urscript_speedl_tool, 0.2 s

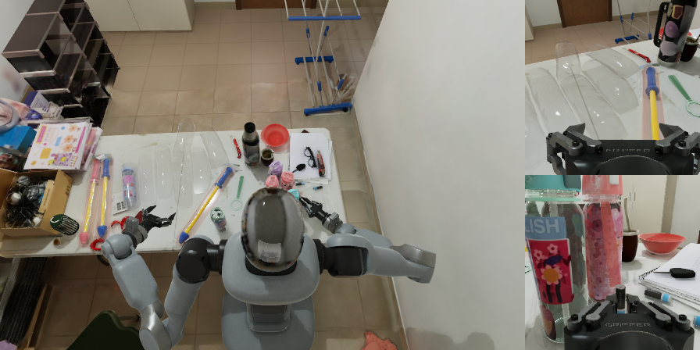R 185 1356 600, -63 25 74, 76 0 65, 14. L -457 1213 488, 29 58 76, 93 0 -36, 102. Camera 1410, -1 88 48, 100 1 0

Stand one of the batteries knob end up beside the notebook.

speedl(in_tool([-0.032, 0.004, 0.004, -0.02, 0.01, 0.03]), a=5) # right
rq_move(255) # right
speedl(in_tool([0.000, 0.000, 0.000, 0.00, 0.00, 0.00]), a=5) # left
rq_move(0) # left
